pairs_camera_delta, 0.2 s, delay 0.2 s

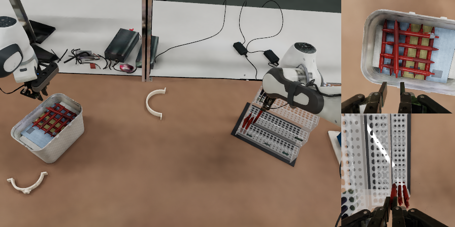R 405 -23 1136, -8 56 83, -49 70 -52, 8. L -515 -73 1052, -8 57 82, -39 74 -55, 25. Camera 1097, 9 -57 -82

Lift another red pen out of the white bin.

R: position x=+0 y=+2 z=-1 rotation rx=-0.4 ry=-0.1 rz=+0.0 grip=-8 | L: position x=-1 y=+2 z=-3 rotation rx=+0.1 ry=-0.3 rz=+0.1 grip=-1
